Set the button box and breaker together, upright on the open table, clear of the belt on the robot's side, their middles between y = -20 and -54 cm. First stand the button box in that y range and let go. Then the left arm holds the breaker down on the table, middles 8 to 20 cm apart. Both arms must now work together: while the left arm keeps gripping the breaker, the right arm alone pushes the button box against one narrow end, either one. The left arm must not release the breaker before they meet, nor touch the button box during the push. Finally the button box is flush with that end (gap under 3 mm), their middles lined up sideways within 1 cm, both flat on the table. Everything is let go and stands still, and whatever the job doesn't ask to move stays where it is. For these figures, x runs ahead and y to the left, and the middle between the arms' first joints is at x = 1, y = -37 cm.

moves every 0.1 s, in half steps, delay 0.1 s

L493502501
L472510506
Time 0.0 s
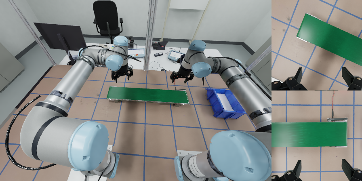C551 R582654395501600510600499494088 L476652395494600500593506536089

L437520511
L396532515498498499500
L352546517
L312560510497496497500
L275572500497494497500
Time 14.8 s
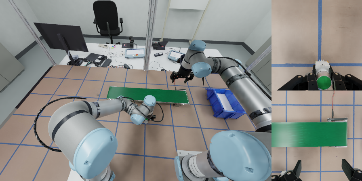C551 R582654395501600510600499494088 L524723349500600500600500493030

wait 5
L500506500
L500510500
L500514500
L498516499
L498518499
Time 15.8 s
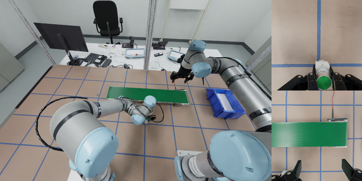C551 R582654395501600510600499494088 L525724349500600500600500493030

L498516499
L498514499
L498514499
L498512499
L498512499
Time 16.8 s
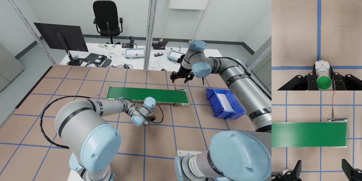C551 R582654395501600510600499494088 L525728349500600500600500493030

L498510499
L498510499
L498510499
L496510498
L496508498
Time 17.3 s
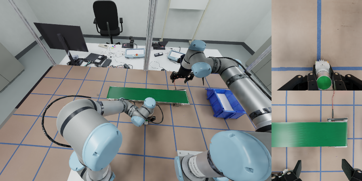C551 R582654395501600510600499494088 L525729349500600500600500493030

L496506498
L498504499
hold
hold
hold
L498500499500500500540
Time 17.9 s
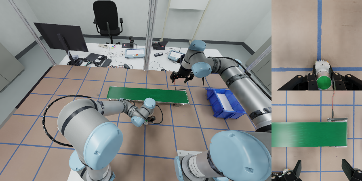C551 R582654395501600510600499494088 L524730349500600500600500493030

L500500500500500500540
L500500500500500500540
L500500500500500500540
L500486500500500500540
L500472500500500500540
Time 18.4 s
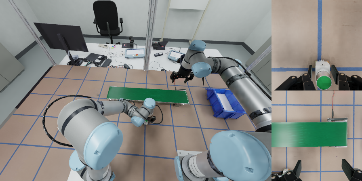C551 R582654395501600510600499494088 L524730349500600500600500493064

L500436500500500500525
L502404501500500500520
L502390501500500500519
L502384501500500500511
L502410501
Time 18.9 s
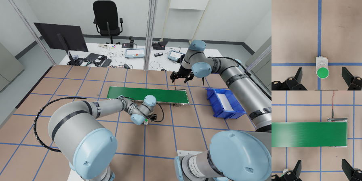C551 R582654395501600510600499494088 L524719349500600499600500493089

L502438501
L502462501
L502480501
L502488501
L502492501
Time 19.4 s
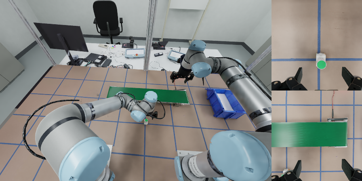C551 R582654395501600510600499494088 L524712349500600499600500493089

L503494499
hold
hold
hold
hold
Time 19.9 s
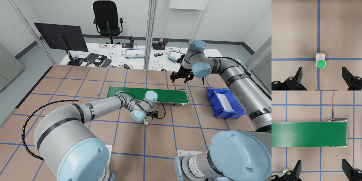C551 R582654395501600510600499494088 L525711349500600500600500493089

hold
L493502506500498500500
L481502520500492500500
L459502541500482500500
L429502566500470500500
L396500589500458500500
L361500611500446500500
L327500625500434500500
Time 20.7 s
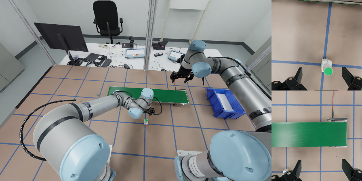C551 R582654395501600510600499494088 L515711358500600500600500506089

L291500632500424500500
L259500632500414500500
L305500599500430500500
L283502590500424500500
L261502576500418500500
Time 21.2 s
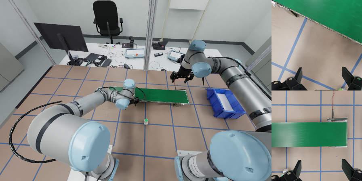C551 R582654395501600510600499494088 L485711376500600500590500544089

L306502556500434500500
L272502548500424500500
L246502533498416499500
L292502520498430499500
L263502503498420499500
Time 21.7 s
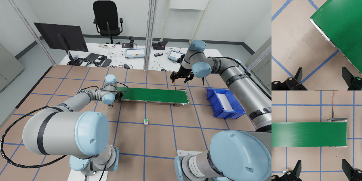C551 R582654395501600510600499494088 L451711385500600500566500575089

L243502482500412500500
L292502479500428500500
L270502459500418500500
L260502437500412500500
L309502444500430500500
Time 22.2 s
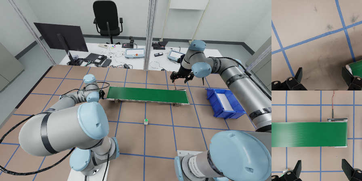C551 R582654395501600510600499494088 L417711382500600500530500595089

L295502421500422500500
L292502401500418500500
L283504377500408500500
L285504356500404500500
L300504345500404500500
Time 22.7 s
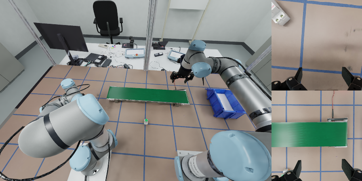C551 R582654395501600510600499494088 L384711369500600500487500599089

L323504342500410500500
L349504346500418500500
L377504358500428500500
L403504375500438500500
L427504398500450500500
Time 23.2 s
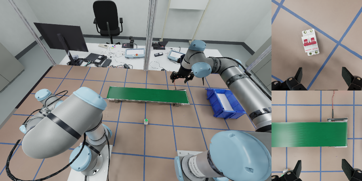C551 R582654395501600510600499494088 L360712346500600500446500584089

L451504425500464500500
L470504453501478498500
L484502472501488498500
L491502485501494498500
L497502492
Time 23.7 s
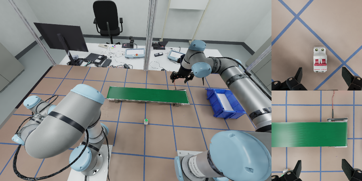C551 R582654395501600510600499494088 L354712338500600500435500576089

L500502496
hold
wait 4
L500508500
L500516500
L498524499
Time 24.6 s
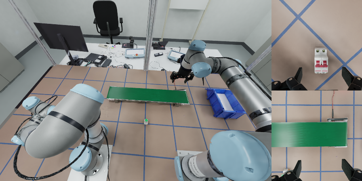C551 R582654395501600510600499494088 L354713337501600500434500575089

L498524499
L498526499
L498526499
L498528499
L498526499
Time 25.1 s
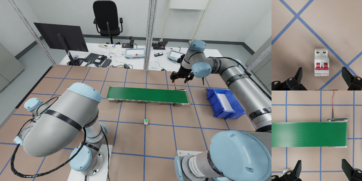C551 R582654395501600510600499494088 L354716337501600500434500575089

L497526501
L497524501
L497522501
L498520499
L500518500
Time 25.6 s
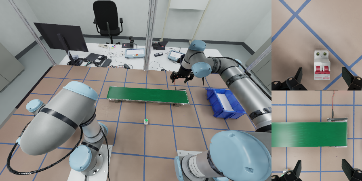C551 R582654395501600510600499494088 L354720337501600500434500575089

L500516500
L500514500
L498512499
L497512501
L497510501
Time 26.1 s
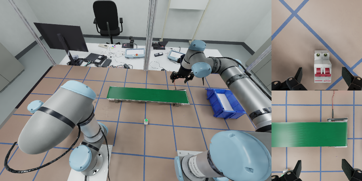C551 R582654395501600510600499494088 L354722337501600500434500575089

L497510501
L500510500
L500510500
L500510500
L500510500
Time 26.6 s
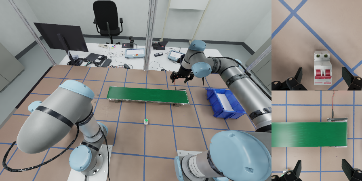C551 R582654395501600510600499494088 L354724337501600500434500575089

L499508502
L497508501
L497508501
L499508502
L500508500
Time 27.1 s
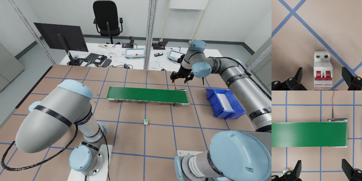C551 R582654395501600510600499494088 L353725337501600500434500575089

L500506500
L500504500
hold
hold
hold
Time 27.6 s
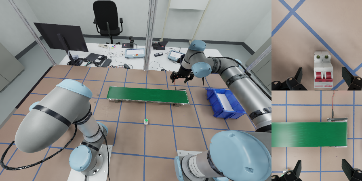C551 R582654395501600510600499494088 L354726337501600500434500575089

L499500502499500502460
L499500502499500502460
L500500500500500500460
hold
L500500500500500500460
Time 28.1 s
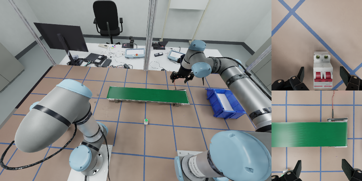C551 R582654395501600510600499494088 L353726337500600500434500575065

L500500500500500500460
L500500500500500500460
L500500500500500500460
L500500500500500500460
L500500500500500500464
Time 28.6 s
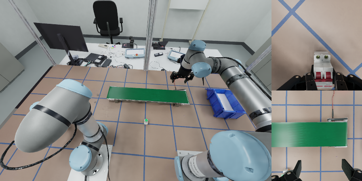C551 R582654395501600510600499494088 L353726337500600500434500575037

L500482500500500500464
L500464500500500500464
L500432500
L497406501
L497418501
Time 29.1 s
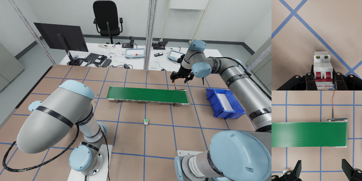C551 R582654395501600510600499494088 L354721337500600500434500575037

L497438501
L498462499
L498480499
L498488499
L497494501
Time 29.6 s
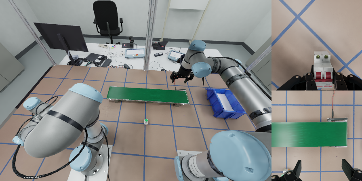C551 R582654395501600510600499494088 L354713337500600500434500575037

hold
hold
hold
hold
hold
hold
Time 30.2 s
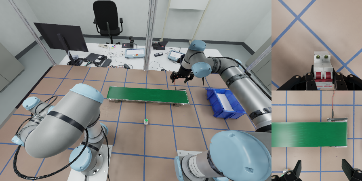C551 R582654395501600510600499494088 L353713337500600500434500575037

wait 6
L502500501500502500490
L508500508500510500490
L518500520500520500490
L529500534500534500490
L544502551500548500490
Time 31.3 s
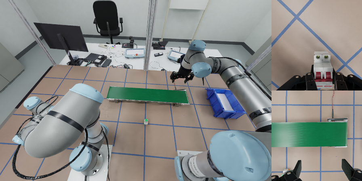C551 R582654395501600510600499494088 L355713338500600500438500578037

L557502565500562500490
L572504577500578500490
L588504586500590500490
L603504595500604500490
L621504600500614500490
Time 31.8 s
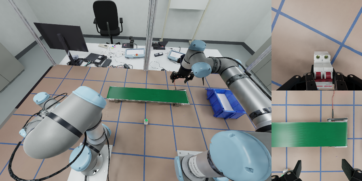C551 R582654395501600510600499494088 L365714349500600500471500596037

L637504603500624500490
L653506601500634500490
L667506598500642500490
L681506590500648500490
L696506581500654500490
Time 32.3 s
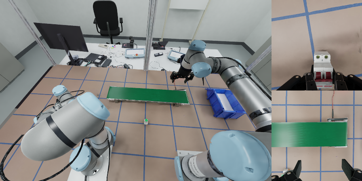C551 R582654395501600510600499494088 L387715364500600499537501593037

L707506571500658500490
L716506558500660500490
L723506543500662500490
L726506529500664500490
L729506513500664500490
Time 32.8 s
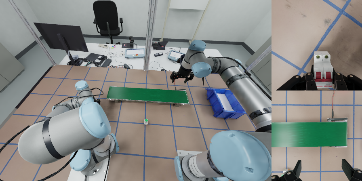C551 R582654395501600510600499494088 L419716373500600499594500535037

L728506498501664498490
L724506483501660498490
L719506468501656498490
L711506456501652498490
L701506445501646498490
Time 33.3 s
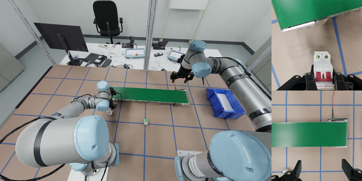C551 R582654395501600510600499494088 L453717371500600499589500454037

L687506435500640500490
L674506430502630501490
L658504427503622499490
L641504427503610499490
L624504430501600498490
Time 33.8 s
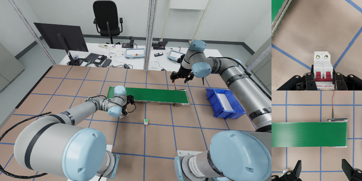C551 R582654395501600510600499494088 L480718361500600499539500408037

L605502435501586498490
L588502444500572500490
L569502453500558500490
L549500466500542500490
L530500480500526500490
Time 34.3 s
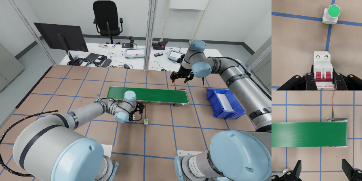C551 R582654395501600510600499494088 L494719352500600499500499400037

L517500490500514500490
L509500495500508500490
L504500500
hold
hold
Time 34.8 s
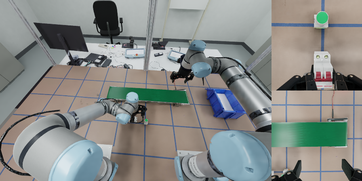C551 R582654395501600510600499494088 L496719351500600499493499400037

hold
hold
hold
hold
R500500500500500500460 L500506500
R500500500500500500460 L500510500
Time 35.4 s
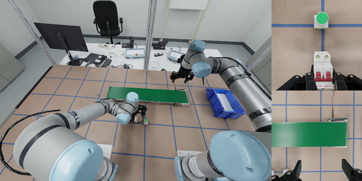C551 R582654395501600510600499494088 L496719351500600499493499400037

R500500500500500500460 L500516500
L501518498
R500500500500500500460 L499520497
R500500500500500500460 L499518497
R500500500500500500460 L501516498
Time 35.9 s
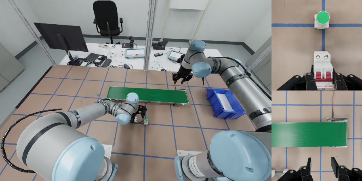C551 R582654395501600510600499494048 L496721351500600500493500400037

R500500500500500500460 L501514498
R500500500500500500461 L501514498
R500500500500500500476 L501512498
R500500500500500500489 L499512497
R500500500500500500491 L499512497
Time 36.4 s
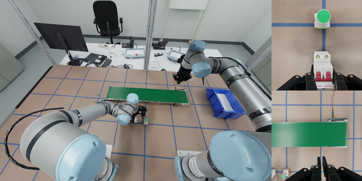C551 R582654395501600510600499494002 L496723351500600500493500400037

L499510497
L499510497
L501510498
L501510498
L501510498
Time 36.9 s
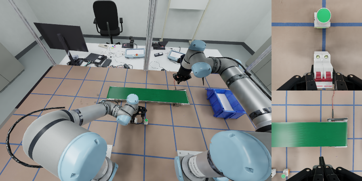C551 R582654395501600510600499494000 L496724351500600500493500400037

L501510498
L499510497
L499510497
L499510497
L499508497
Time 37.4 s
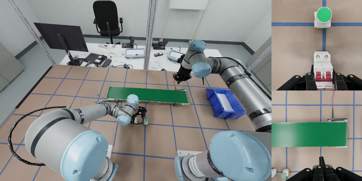C551 R582654395501600510600499494000 L496725351500600500493500400037

L499504497
L500500500
hold
L500498500
hold
hold
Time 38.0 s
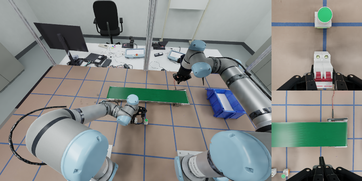C551 R582654395501600510600499494000 L496725351500600500493500400037

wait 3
R496510500
R482536501500500506500
R463576500499500513500
R439626496500498522500
R413672485498498530500
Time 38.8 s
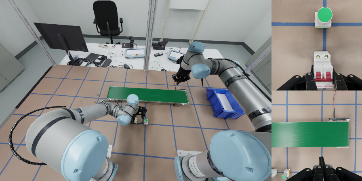C551 R579659395498600510600502494000 L496725351500600499493499400037

R392708468497498538500
R374734443497498544500
R398686449498498536500
R391690424496498540500
R386690399496498542500
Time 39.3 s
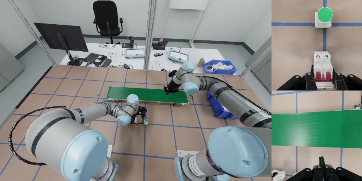C551 R564689390479597508598521495000 L496725351500600499493499400037

R375694368496498546500
R400652387497498538500
R399640367496498540500
R402624355495498539500
R402612340495498539500
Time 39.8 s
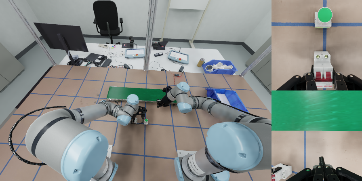C551 R548714372459591506591541496000 L496725351500600499493499400037

R409596339495500537500
R423574353495500533500
R442550385496500524500
R462530424498500516500
R478516454498500510500
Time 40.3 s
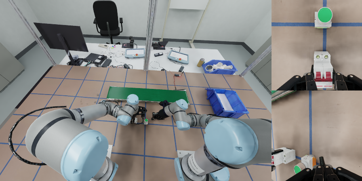C551 R536726351444583504583556495000 L496725351500600499493499400037

R488508476
R494504489
R496502494
hold
hold
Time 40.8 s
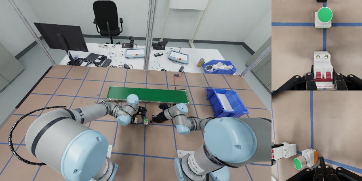C551 R534727348443582504582558494000 L496725351500600499493499400037

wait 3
R496504500
R487506499
R481510499
R477512499
R473512502
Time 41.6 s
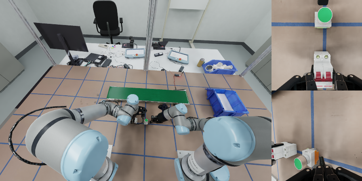C551 R533728348442582504581558494000 L496725351500600499493499400037

R472510504
R471506503
R470504505
R470502505
R470500505
